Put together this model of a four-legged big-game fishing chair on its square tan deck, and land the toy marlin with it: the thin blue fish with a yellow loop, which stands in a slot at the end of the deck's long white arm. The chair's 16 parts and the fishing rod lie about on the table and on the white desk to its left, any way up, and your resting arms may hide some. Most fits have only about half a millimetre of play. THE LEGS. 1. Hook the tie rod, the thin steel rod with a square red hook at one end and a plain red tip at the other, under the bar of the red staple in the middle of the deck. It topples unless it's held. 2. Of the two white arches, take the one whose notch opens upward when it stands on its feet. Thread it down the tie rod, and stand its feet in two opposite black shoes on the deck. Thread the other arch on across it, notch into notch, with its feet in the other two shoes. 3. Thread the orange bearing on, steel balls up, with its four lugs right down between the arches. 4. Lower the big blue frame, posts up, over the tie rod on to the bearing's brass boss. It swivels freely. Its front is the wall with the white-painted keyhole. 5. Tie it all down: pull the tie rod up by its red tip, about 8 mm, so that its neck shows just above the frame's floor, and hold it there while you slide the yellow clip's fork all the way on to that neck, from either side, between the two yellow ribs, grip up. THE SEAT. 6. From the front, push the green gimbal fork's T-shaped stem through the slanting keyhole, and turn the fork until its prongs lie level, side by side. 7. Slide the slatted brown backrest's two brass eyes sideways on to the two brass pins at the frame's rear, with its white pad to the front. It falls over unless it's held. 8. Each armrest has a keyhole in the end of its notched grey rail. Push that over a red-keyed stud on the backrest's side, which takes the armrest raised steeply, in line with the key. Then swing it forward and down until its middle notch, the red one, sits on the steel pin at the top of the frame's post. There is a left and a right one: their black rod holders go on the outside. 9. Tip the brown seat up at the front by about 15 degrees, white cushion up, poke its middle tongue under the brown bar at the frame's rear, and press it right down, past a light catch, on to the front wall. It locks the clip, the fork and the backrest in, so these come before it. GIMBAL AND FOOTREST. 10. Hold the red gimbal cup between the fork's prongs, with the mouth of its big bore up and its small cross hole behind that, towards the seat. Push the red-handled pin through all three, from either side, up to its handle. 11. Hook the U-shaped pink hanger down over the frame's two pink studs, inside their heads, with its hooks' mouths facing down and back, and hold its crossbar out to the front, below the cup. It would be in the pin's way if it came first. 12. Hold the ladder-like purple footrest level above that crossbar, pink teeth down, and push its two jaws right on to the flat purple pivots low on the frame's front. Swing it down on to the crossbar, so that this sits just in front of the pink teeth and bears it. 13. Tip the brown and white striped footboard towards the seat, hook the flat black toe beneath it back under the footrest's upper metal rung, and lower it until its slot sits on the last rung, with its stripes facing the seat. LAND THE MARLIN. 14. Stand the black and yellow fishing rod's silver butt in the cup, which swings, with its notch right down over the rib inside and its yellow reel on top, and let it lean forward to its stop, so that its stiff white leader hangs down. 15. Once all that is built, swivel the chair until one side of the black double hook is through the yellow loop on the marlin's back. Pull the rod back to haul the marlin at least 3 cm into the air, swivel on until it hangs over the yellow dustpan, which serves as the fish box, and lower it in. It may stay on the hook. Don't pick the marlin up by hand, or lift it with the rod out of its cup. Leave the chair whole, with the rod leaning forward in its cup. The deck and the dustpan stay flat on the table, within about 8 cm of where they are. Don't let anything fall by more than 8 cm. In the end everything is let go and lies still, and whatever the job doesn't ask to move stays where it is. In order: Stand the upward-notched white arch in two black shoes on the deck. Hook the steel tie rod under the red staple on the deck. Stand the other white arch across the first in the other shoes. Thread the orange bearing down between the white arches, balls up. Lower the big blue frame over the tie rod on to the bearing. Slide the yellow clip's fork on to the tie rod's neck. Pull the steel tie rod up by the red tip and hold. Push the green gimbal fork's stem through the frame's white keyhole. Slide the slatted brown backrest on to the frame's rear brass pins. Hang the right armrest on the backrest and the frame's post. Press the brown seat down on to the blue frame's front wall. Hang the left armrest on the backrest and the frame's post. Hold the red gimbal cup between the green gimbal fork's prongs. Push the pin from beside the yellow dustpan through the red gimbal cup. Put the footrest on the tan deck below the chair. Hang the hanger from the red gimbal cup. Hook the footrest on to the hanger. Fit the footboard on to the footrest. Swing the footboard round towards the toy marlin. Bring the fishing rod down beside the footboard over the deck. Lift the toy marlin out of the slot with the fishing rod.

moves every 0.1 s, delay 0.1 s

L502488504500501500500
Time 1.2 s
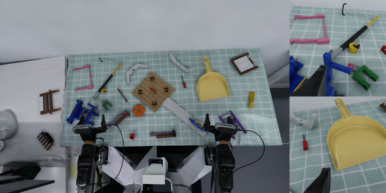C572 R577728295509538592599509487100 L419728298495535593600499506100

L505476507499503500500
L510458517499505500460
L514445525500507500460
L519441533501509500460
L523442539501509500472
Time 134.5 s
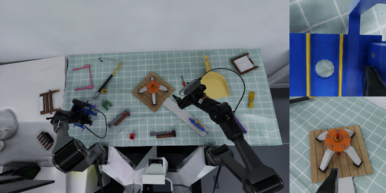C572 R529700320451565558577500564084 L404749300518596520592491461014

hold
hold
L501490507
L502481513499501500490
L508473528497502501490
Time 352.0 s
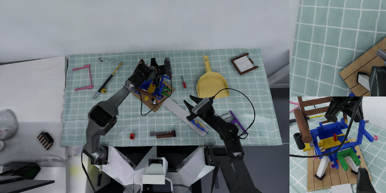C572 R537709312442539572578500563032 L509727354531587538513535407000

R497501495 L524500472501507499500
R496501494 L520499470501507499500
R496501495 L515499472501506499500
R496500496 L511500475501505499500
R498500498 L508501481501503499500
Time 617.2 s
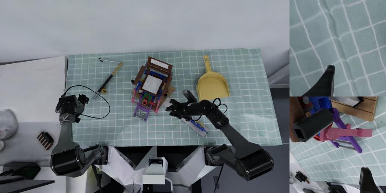C572 R516729302435575513560561448026 L399736307485599507534498594085

R499498502
R499499501
hold
hold
R501497500506495499500 L487499498500492500500
R502494500512490497500 L474498496499484501500
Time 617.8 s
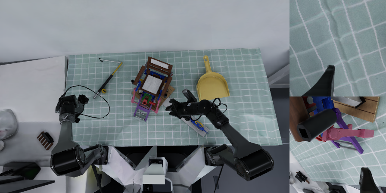C572 R516729302435575513560561449026 L398737307485599506533499594085

R502492500517486496500 L464498494499479501500
R503491500519485495500 L460497494500478502500
R503490500520485495500 L458498492500477502500
R503490500520485495500 L458498490500477502500
R503490500519485495500 L458499487499477502500
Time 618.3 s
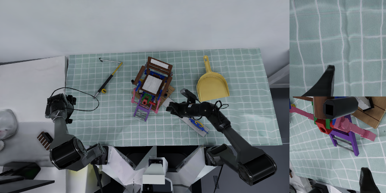C572 R516725302436575519572566479026 L381736304481598500500500600085

R503491500519485495500 L458500486499478502500
R503494499513490496500 L471500490500485502500
R502493500513490496500 L472501489500485502500
R503493499514490495500 L468501486500484502500
R502494499512491496500 L472501489500486502500
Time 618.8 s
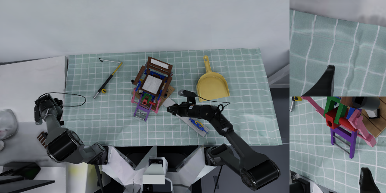C572 R517722302438575524577563505026 L367737299480598493474502597085

R502493500513491496500 L470502486500486503500
R502492500514490496500 L468503484500484503500
R502493500513491496500 L471502486500486503500
R503493500513490496500 L470504484500486503500
R503493500514490496500 L468505482500485504500
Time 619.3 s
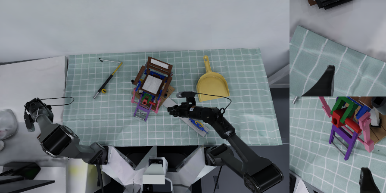C572 R518719302438573528579556526026 L356739292481597486454503589085

R502493500513491496500 L469505482500486504500
R503493500513491496500 L468508481500486504500
R503494499513491495500 L468510479501486504500
R503494499513491495500 L469511480501486504500
R502493499514491495500 L474514483501489504500
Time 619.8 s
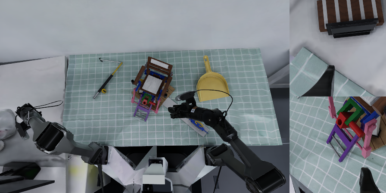C572 R518716303438572532577546544026 L345742283481596481437503578085

R502493499513491495500 L479515487501492504500
R502494499512492496500 L483515491501495503500
R502497499508494497500 L489510495501497503500
R503494499511493496500 L494505499
R503492499515490494500 L497501501
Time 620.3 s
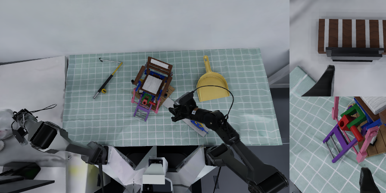C572 R519713303438570537573533560026 L338748278480596479429501571085

R504491499517489493500 L498501501
R503491499517489494500 L499501501
R502494499512493496500
R502495499511493496500
R503495499511493495500
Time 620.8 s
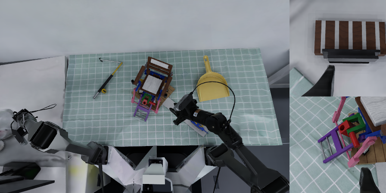C572 R519709302438566542565515574026 L337748278479596479429500571085

R503496498511493495500
R503495498510494495500
R502497499507496497500
R502500500504498499500
hold
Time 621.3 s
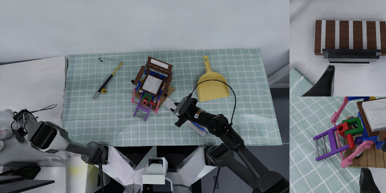C572 R520707302438565544558500581026 L338748278479596479430500571085

hold
R501502499
R501502499
hold
hold
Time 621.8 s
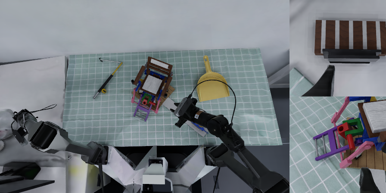C572 R520707302438564545558499582026 L338748278479596479430500571085

hold
hold
hold
L503507494499500500500
L506513490498500500500
L506515488497499501500
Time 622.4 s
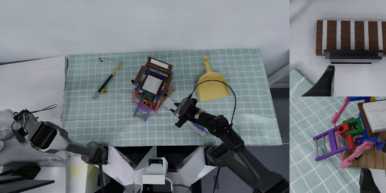C572 R520707302437564545558500581026 L339750277480596478430501571085

L503514491
L499513495
L498512497
L499513497
L499512497
